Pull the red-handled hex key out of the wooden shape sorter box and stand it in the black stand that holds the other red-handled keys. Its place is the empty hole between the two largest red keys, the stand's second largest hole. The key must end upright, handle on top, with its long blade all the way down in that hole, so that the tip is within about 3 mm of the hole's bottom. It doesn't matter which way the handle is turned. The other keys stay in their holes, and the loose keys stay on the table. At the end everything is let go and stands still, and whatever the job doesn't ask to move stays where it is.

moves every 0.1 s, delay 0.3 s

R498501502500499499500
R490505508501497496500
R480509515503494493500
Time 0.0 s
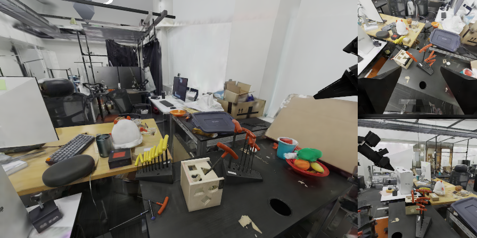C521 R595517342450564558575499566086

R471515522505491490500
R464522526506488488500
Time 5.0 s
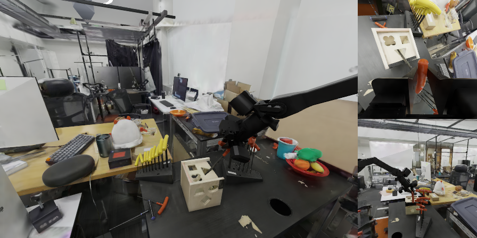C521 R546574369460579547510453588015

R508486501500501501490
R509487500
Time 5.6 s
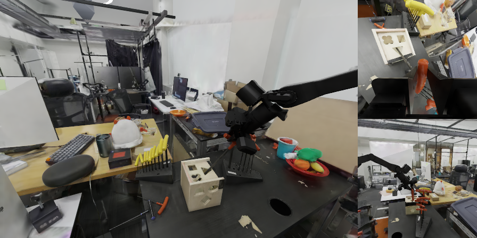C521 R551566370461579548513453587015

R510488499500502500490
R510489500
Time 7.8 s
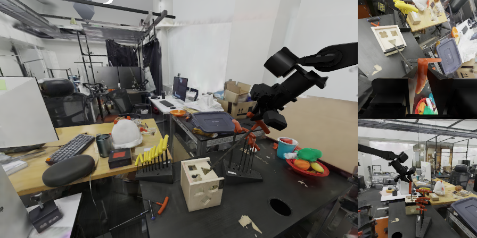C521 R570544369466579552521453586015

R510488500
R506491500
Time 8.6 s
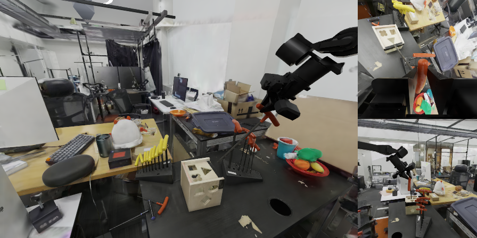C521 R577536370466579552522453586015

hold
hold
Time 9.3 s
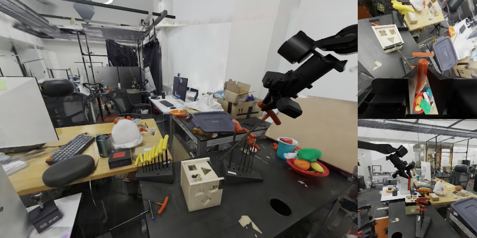C521 R577535370466579552521453586015

R495510496506484492490
R495513495506481491490
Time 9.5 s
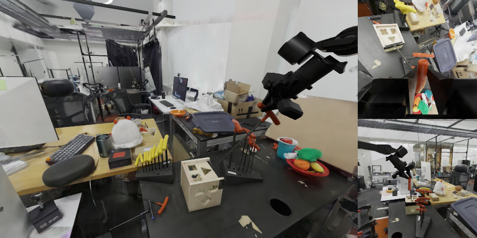C521 R577536369465578551515451586015

R494513495507479490490
R494515494508478489490
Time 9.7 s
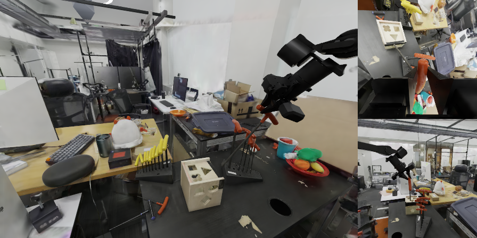C521 R576538368464578550504447585015

R494515493509477489490
R494515492510476489490
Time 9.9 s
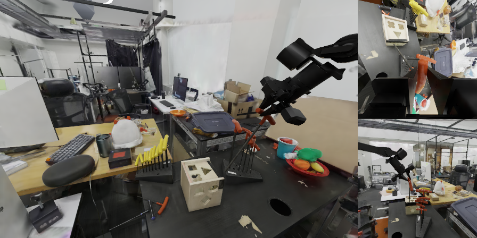C521 R575541367461579548484443581015

R494515491510475489490
R495515492511475490490
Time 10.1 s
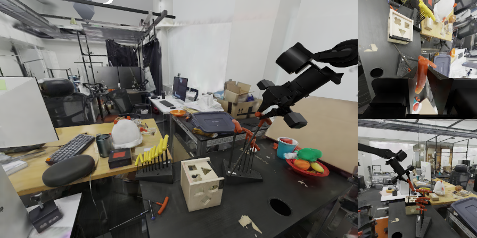C521 R574543366460579546472441576015

R495515492511476490490
R495515491511477491490
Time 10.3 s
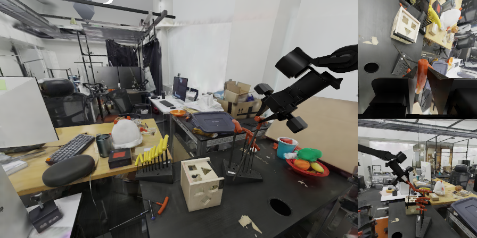C521 R573546364457579544451439562015

R496513491510478491490
R497512492509480492490
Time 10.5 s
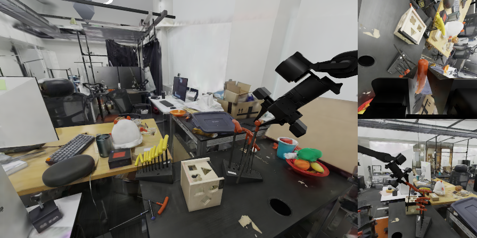C521 R572549362454579542438438548015

R497511493508483493490
R497509493508485495490
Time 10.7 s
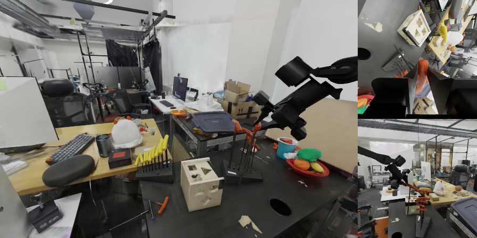C521 R571551361453578540430439537015

R498507495507488496490
R499506495505490497490
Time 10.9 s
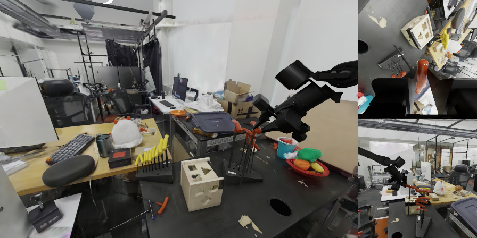C521 R571553359451578538423441523015

R499504497502494498490
R500502499
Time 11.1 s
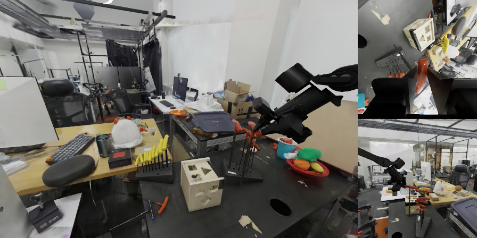C521 R570555358450578537419442512015

hold
hold
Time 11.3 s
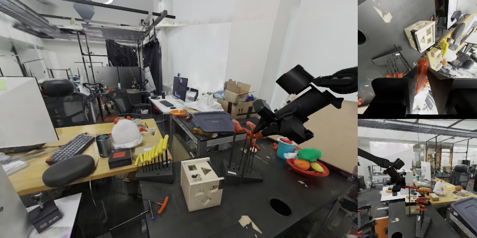C521 R570556357449578536418443505015

hold
hold
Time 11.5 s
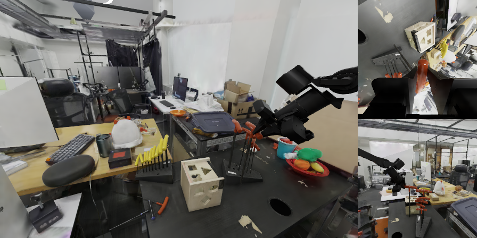C521 R570556357449578536417444504015

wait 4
R500500506
R500498522
R502498541501501500490
R505499554
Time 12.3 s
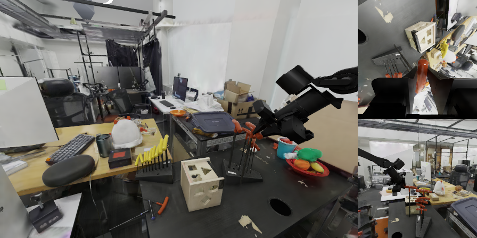C521 R570556358449578536417444504015

R508501556
R510502548
